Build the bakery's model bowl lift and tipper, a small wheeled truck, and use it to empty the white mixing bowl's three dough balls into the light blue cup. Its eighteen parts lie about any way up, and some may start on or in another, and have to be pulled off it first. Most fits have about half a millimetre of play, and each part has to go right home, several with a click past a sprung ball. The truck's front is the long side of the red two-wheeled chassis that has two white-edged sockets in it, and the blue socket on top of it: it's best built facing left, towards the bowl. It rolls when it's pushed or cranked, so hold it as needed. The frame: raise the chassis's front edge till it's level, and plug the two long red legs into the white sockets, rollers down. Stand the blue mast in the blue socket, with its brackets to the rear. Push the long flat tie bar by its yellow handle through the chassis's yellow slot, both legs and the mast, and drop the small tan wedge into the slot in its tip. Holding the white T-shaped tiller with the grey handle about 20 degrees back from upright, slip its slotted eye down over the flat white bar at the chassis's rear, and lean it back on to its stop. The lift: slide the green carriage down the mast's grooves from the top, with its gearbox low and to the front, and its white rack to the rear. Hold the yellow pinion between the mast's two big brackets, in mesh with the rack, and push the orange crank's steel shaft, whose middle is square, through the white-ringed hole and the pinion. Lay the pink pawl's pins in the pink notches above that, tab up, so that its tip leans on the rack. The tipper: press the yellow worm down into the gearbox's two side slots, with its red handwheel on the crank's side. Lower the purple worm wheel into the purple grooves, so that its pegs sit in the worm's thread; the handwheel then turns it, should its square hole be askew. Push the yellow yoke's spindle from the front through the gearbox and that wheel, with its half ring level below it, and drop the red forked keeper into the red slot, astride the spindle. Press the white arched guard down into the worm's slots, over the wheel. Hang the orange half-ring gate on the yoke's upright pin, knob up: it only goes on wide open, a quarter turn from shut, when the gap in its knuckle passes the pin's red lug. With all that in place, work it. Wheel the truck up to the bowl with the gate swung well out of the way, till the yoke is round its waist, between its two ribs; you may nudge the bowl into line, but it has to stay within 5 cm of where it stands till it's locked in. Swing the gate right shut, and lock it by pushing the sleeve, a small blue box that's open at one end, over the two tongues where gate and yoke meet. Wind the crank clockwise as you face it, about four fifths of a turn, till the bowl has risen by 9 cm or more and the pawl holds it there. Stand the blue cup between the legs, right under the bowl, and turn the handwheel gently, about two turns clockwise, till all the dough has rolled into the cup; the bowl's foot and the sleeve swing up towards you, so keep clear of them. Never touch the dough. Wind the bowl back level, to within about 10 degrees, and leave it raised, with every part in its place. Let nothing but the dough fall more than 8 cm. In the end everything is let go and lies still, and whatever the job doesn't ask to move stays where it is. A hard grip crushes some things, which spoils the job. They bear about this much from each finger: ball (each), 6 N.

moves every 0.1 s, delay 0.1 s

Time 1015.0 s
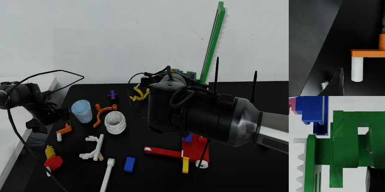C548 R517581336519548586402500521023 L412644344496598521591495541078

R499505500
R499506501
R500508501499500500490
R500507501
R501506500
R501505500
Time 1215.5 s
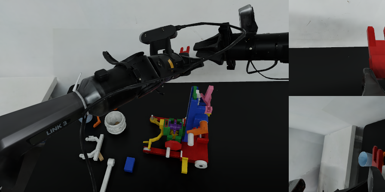C548 R531570352418534547544589512018 L524576347549543576586460467025

hold
R505503486501500493500
R510505472501500486500
R509505475501500487500
R513505474502502486521
R516506471503503484521
R514505476503503486511
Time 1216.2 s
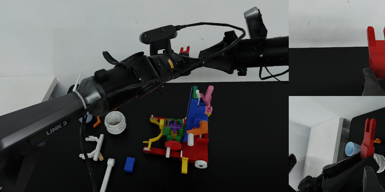C548 R534571341424545546557581514033 L524576347549543576586460467025

R517505476504503485500
R519505473504504484500
R516505478504503487500
R519505477505504486500
R522506476506505484500
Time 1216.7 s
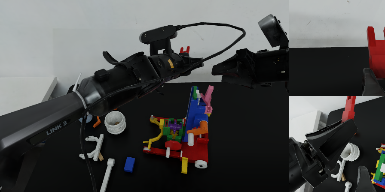C548 R540573328435558550572567515039 L524576347549543576586460467025

R519504481505504487500
R522504481506505486500 L494503503495496498490
R525505478507505485500 L487506505490492495490
R521505483506505487500 L487505505491492495490
R524506483506505486500 L485507506489490495490
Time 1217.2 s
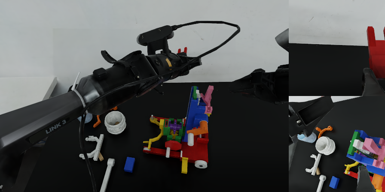C548 R548576317450566556585550516039 L522577347547545576585455474025

R527507482507506485500 L484507506488489494490
R522505486507505488500 L487505505490491495490
R525506486507506487500 L487509505488490494490
R529507485508507485500 L487512504486489494490
R523505489507505488500 L490511503489491495490
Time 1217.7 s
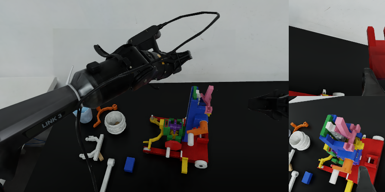C548 R558580308467570563594532513039 L517579349542552574583445492025

R526507489507505487500 L490515503487491495490
R529508488508506485500 L490518503485491494490
R524506492507505488500 L492515502488493496490
R527508493507506486500 L493517501486492496490
R530510492508506484500 L493518500484491495490
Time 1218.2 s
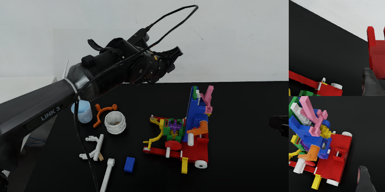C548 R568585301485571569599513508039 L513583351538561570578438511025

R524507495507505488500 L494515500487493496490
R513502499505502493500 L494518499486492495490
R504495504504501498500 L495520498484492494490
R501495505503500499500 L495522496481490493490
R500495505503500500500 L495523495480490492490
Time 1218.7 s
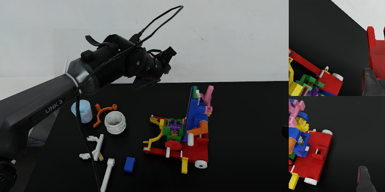C548 R575588298496569572600501504039 L510587351536570562570436532025

R500495505503500500500 L496523493479490492490
R499495505 L498522492479491492490
R500497503 L500521491478491492490
R500498502 L501521490478492492490
L502520489478492492490
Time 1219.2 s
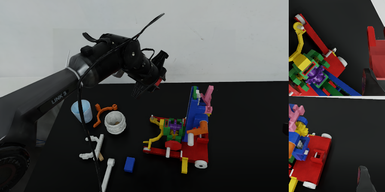C548 R575587299497567574600500504039 L508594349537580547556440558025

L502520489478492492490
L504519488478493491490
L505518488478493491490
L506517487478494491490
L507515487478494491490
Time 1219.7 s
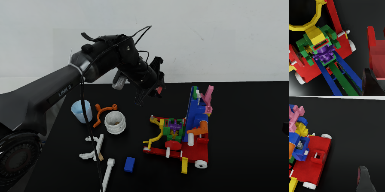C548 R575587299497567574600500504039 L508601345543585529540453579025

L507514487477495490490
L508513487477496490490
L508513487477496489490
L509512486477497489490
L510512487478497489490
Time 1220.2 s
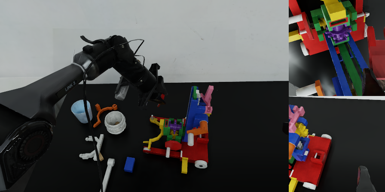C548 R575587299497567574600500504039 L510605342554584509526473592025

L510512488478498488490
L510514489478498488490
L509515490479498487490
L507512492484499491490
L505512493490501495490
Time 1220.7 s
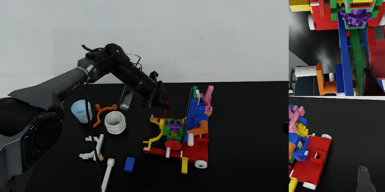C548 R575587299497567574600500504039 L513610340567574494516494598025

L503514493494502498490
L501515493496503499490
L501513493497503500490
L501513495498502500490
L501513497
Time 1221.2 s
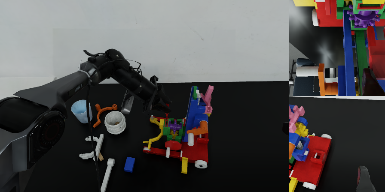C548 R575587299497567574600500504039 L514613339569572490516499599025

L501515497
L502514497
L501512497498502500490
L501509496497502500490
L501507496497502499490
